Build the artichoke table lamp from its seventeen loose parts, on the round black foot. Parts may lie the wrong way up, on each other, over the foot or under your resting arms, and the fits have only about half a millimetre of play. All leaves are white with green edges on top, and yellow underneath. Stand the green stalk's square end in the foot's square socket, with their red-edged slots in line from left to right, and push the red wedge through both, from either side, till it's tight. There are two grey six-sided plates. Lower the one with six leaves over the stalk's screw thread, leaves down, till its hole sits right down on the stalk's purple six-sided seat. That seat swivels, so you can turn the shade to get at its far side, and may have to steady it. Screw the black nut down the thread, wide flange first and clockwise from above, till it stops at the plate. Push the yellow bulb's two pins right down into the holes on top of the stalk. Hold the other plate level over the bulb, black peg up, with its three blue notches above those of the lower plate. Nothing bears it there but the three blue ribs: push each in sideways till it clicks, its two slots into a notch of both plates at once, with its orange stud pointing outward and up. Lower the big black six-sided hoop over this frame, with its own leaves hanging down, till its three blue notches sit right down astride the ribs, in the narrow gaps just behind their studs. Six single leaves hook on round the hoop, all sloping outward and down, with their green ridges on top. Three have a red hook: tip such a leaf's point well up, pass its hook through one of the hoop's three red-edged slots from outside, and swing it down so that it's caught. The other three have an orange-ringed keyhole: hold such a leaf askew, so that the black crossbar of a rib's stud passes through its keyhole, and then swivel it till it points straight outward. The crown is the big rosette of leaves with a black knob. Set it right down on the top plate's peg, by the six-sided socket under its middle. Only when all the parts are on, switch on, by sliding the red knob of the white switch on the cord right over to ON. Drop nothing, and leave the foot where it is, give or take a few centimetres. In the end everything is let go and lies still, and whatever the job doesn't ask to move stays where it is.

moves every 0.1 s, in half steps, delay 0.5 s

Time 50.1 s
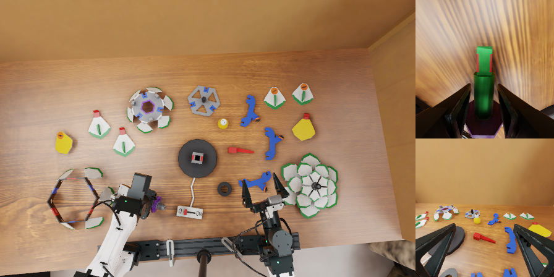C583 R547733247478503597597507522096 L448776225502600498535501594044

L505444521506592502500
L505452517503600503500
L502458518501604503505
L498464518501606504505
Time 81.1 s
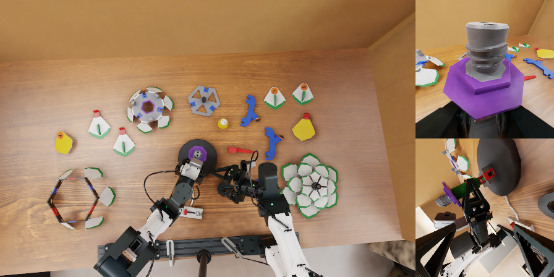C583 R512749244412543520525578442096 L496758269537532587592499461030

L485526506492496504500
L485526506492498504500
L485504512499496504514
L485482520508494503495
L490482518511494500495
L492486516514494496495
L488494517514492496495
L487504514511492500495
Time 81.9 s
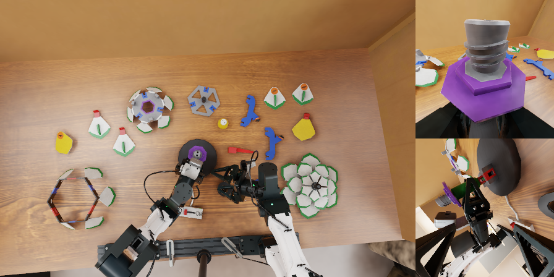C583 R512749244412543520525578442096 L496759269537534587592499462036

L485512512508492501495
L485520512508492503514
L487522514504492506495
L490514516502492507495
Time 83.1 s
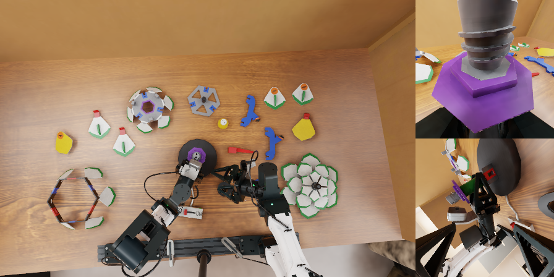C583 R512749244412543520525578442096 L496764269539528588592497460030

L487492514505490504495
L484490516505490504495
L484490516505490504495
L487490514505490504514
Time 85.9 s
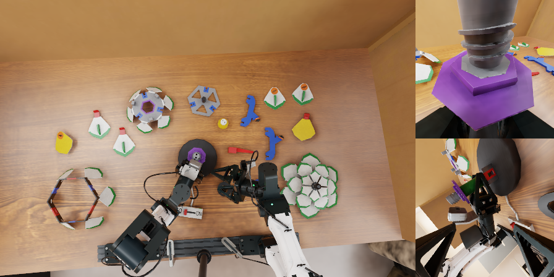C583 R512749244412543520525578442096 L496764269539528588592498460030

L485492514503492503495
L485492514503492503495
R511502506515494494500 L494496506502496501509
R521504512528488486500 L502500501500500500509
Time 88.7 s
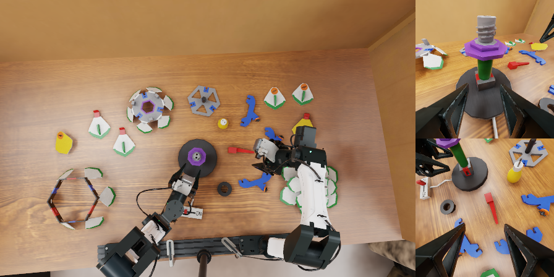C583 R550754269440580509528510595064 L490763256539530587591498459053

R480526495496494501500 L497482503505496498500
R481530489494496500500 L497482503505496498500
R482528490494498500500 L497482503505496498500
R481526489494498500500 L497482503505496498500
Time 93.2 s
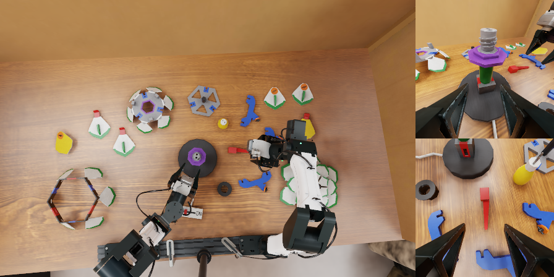C583 R547763272443582507514501599064 L490760257538528588592498461053

R470530507501498504481
R468530501497500508491
R469526498495500507490
R474520502497502508490
R476520502497502508495
R478518501497502508500
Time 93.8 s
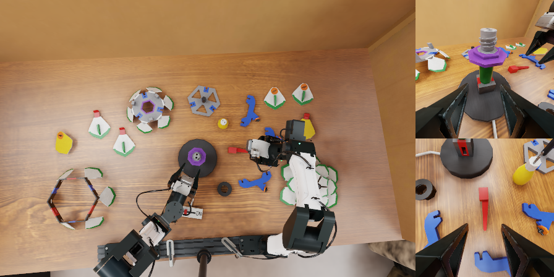C583 R545766273443582508514499599046 L490760257538528588592498461053

R483512500498502506500
R483510500
R483508500
R484512499
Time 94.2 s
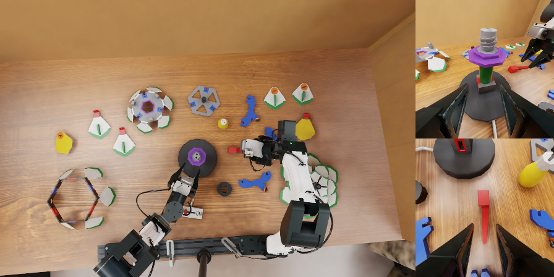C583 R542771274442581508513500599036 L490760257538528588592498461053

R485512499496500505500
R490506499496500505500
R492500499
R495496502
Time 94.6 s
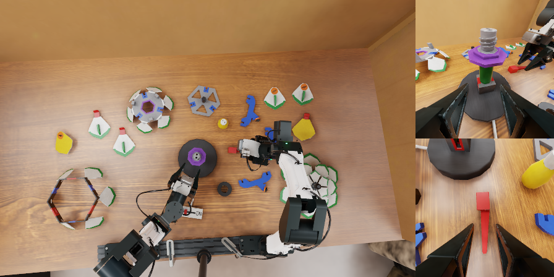C583 R539773274442581508514500599036 L490760257538528588592498461053

R495494502
R495494502
R495494502
R495494502
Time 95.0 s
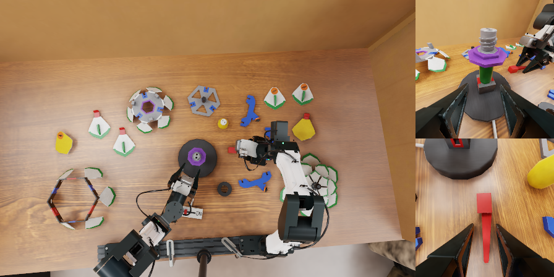C583 R538776274442581506514502599036 L490760257538528588592498461053

R495494502
R495496502
R497496503
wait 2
R499498502502500501464
R501498503502500501464
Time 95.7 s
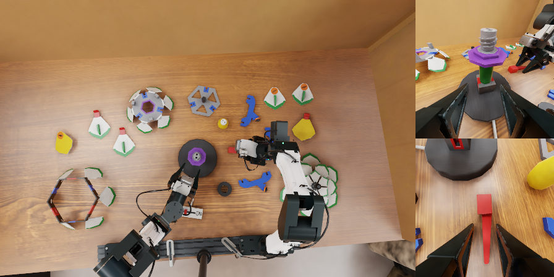C583 R537775274441580506514502599036 L490760257538528588592498461053

R499498502500500500488
R499500502500500500488
R501500503500500500488
R501498503
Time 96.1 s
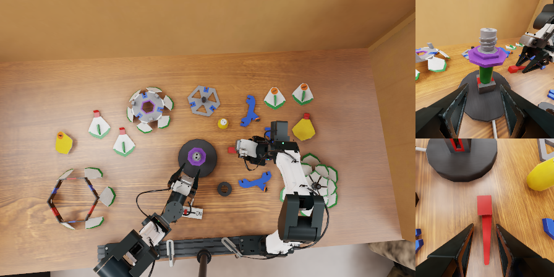C583 R537775274440580506514502599024 L490760257538528588592498461053

R499498502
hold
R499486502 L499496491507512511500
R500474500 L497490484514524520500
R489448488493502502490 L498484470524542536500
R479424476487504502490 L500480462528554546500
R456418455476508502490 L505478455535564552500
R438422440469512504490 L509478450538570556500
R429436424458514506490 L511482444538574560495
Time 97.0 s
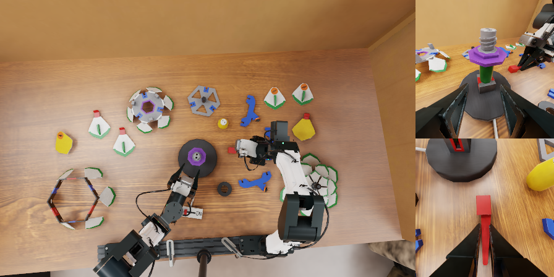C583 R537775273440580505514503599013 L489759255540526588591502458053

R428448414451518506490 L514478441539578558495
R440456422456518506490 L516470442543580553495
R450460432462516506490 L518464443546582550500
R460464450473514505490 L520454448549584549500
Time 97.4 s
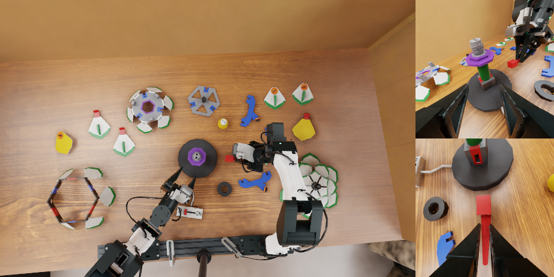C583 R532770264440579492514521597013 L486756251552525581578524442053

R468468457477512505490 L522438455554584546500
R475470468483510505490 L528436463556582541500
R481472474488508504490 L531442471556580539500
R486474480492506504490 L541462491545558524500
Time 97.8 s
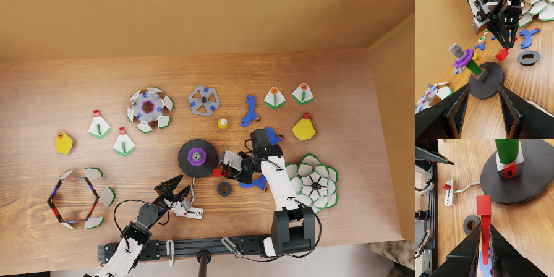C583 R520764249437573473519549585013 L483757241569539561538553424047

R488474481494504504490 L549476511535538510500
R489476483497504503490 L546494514516520501500
R489476483497504503490 L538500513506510500500
R494478487 L528496516
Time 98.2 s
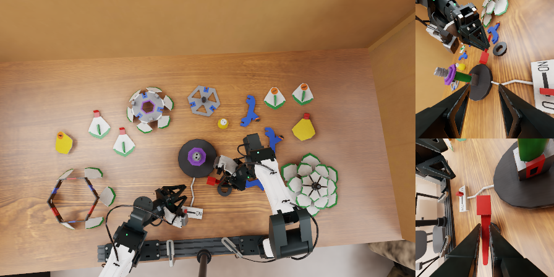C583 R516763243435568466523559577013 L485754233576551539491569428047

R496480492 L523496519
R499480496 L519494517
R499480497505500504490 L517492517
R499482497507500505490 L517490517
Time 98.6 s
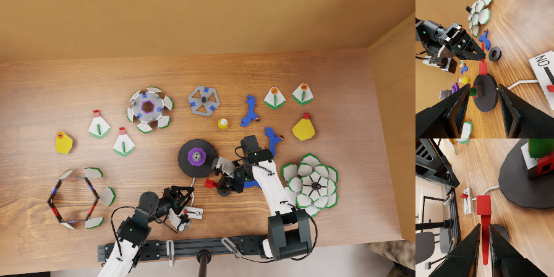C583 R514762240434566464524563573013 L491753234580550534478577440047

R499482497508500503490 L517488517
R499482497506500502490 L516488516
R500480500508498503490 L514484515
R500482500508498503490 L512482515
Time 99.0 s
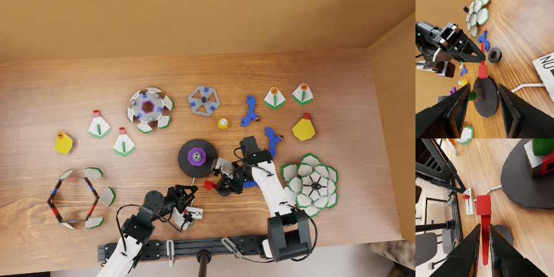C583 R514762240434566464525565572013 L493755235580550534476578441047

R500482500508498503490 L512482515
R500482500508498503490 L512482515
R500482500508498503490 L510482514
R500482500508498503490 L510482514
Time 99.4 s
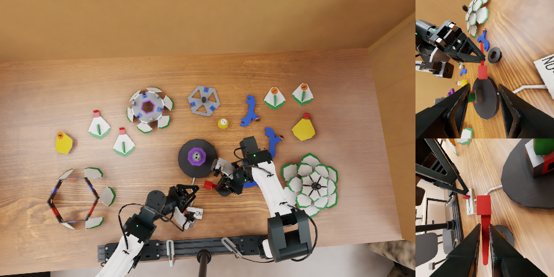C583 R514762240434565464525565572013 L493756235579550534476577441047

R500482500508498503490 L512482513
R499484502508498503490 L512482513
R499490502506498502490 L510482514
R499496502 L510482514
L510482514
L511482512
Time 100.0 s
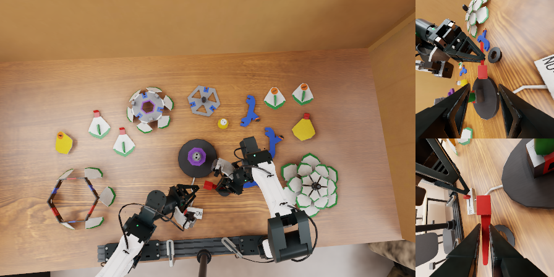C583 R514761239434566464525565572013 L493756235579550534476577441047

L511482512
L509486510
L507490509
L507490509
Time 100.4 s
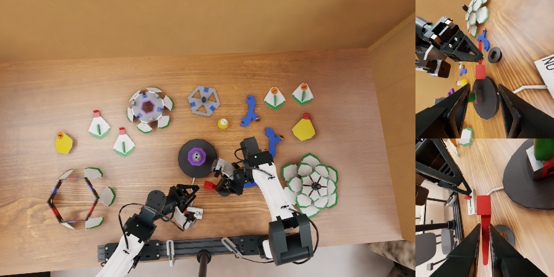C583 R514760239434566465524564573013 L493756235579551534476577441047

L508490507
L508488507
L508488507
L508488507
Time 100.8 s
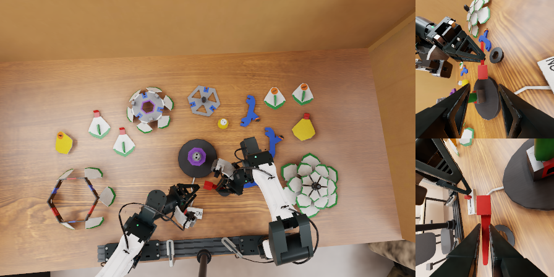C583 R514760239434566465524563574013 L494755236579550535477578441047

L508488507
L508488507
L508488507
L504492506
L504496501
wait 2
L520506503498502495500
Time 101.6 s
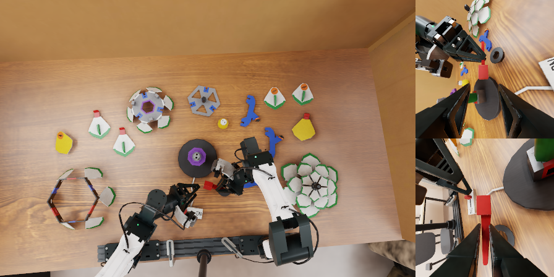C583 R514760239434566465524563574013 L494755237579550535477578441047

L535514508498502493500
L533522503494502494500
L524522504492498497500
L521518505494496498500
L519516507
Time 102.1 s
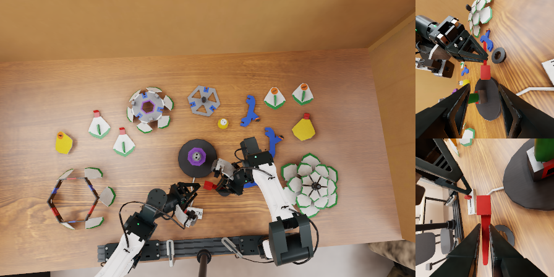C583 R514760239434566465524563574013 L495754237580549535478578442047

L516514510496496499500
L512512508
L510512508
L510512508
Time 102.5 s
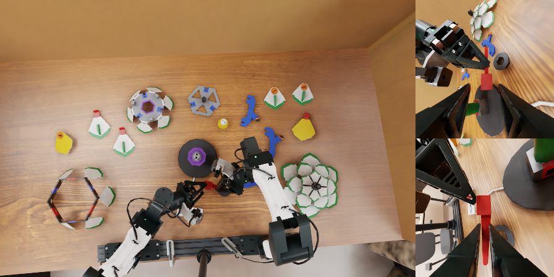C583 R514760240433566465523563574013 L502756238583545533480579441047

L511510510
L507510509
L502506505
L499506504
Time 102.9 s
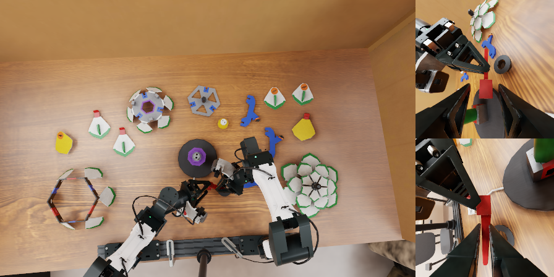C583 R514760240433566465523563574013 L504758239583545532481578440047

L499504504
L499504504
L499504504
L499502504
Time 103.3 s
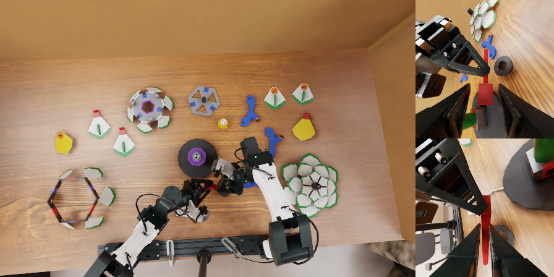C583 R514760240433566465523563574013 L506759240583545532481578440047

L499502502
hold
hold
L497502501
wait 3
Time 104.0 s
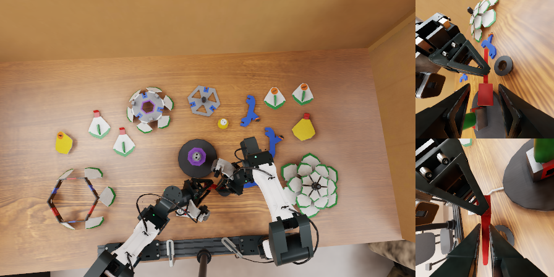C583 R514760240433566465523563574013 L506759240583545533482578440047

L497502501500500500460
L497502501500500500460
L498502499500500500477
L500500500500500500480
L500500500500500500480
L499500502502500501480
R500500500500500500516
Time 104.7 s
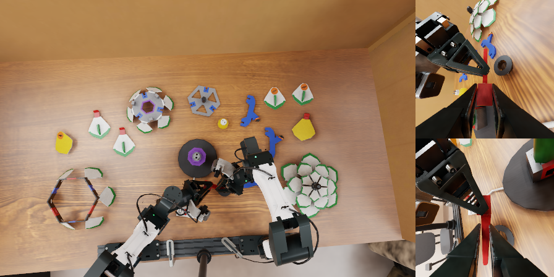C583 R514759240433566465523563574013 L506760240583545533481578440023

R500500500500500500516
R500500500500500500513
hold
R511490506
R521480512
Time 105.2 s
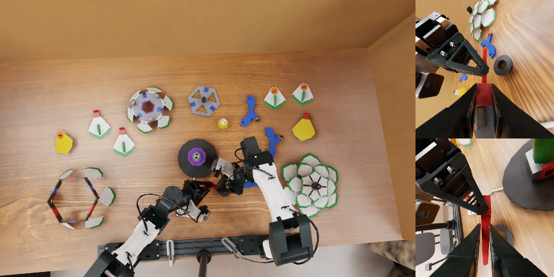C583 R514759240433566465523563574014 L506760240583546533481577440022

R533472522
R541470529
R540476526506500500500 L499494496
R536486525507498498500 L499484496
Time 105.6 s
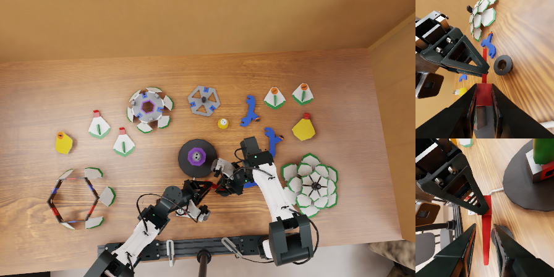C583 R514759239433565464523564573028 L506760240583546533481578440022

R530496517 L468472489492496499490
R528500516 L440456483489494494490
R525506513 L407466480479488493490
R525508513 L387494471467486493490
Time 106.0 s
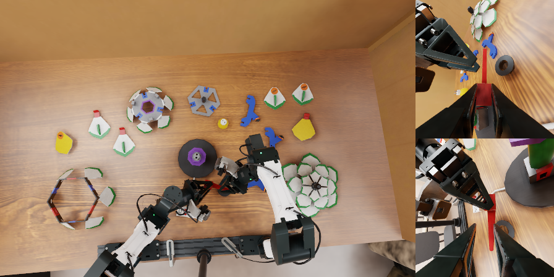C583 R517753241433565464523565573028 L506759240583545533481578440022

R524510510 L378520472451484496490
R524510510 L383524483444484491490
R520512509 L398514513441480488490
R516516508 L413496550446480485490
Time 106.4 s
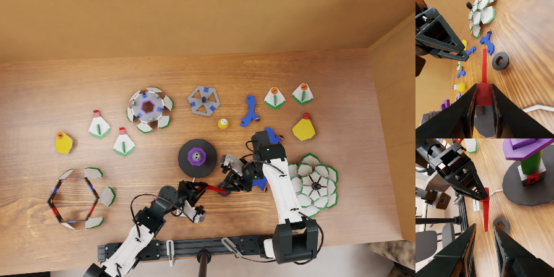C583 R520749243433565465522563575028 L499757239580550534482573434022

R514518507495502496500 L429492581450480485490
R515518505495502496500 L439498597456480487490
R515518505495502496500 L459496606465482490490
R515518505495502496500 L471496608472484490490
